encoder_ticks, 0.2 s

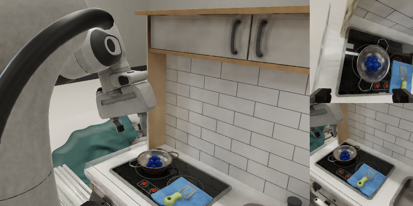R joints 95 28 -52 -151 12 157 67, 336 190 114, 6 -34 -94, 16 -92 35, 76. Camera -49 -335 398, 64 70 -32, 74 -67 0
3133,2363,1453,327,2189,3830,2814,76

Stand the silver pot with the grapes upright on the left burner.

done
